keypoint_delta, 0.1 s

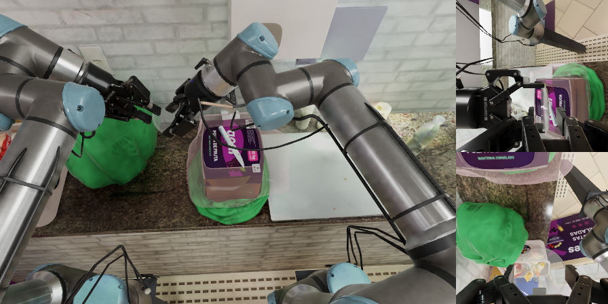R -154 523 449, -70 71 -4, 4 -1 -100, 77. L -187 491 446, 71 71 3, -71 71 -3, 36. Camera 981, 0 83 56, 100 0 0

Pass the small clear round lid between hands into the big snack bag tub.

R500500500502500460498500540 L504506500497503500504497500
